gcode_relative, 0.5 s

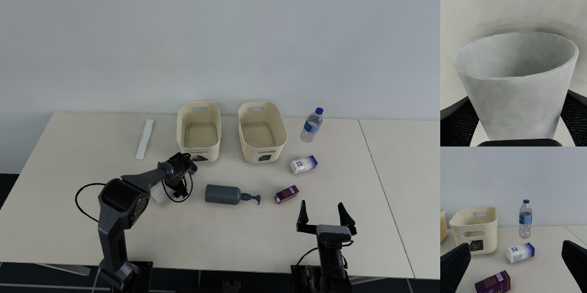R 189 -307 225, 100 -6 -3, -6 -100 2, 105. L 329 214 40, 4 34 -94, -69 -67 -28, 78. Camera -81 -6 952, 56 2 -83, 2 -100 -1

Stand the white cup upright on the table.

T2 G91 G1 X1.1 Y0.1 Z1.9 A0.4 B-0.3 C0.2 S37.0
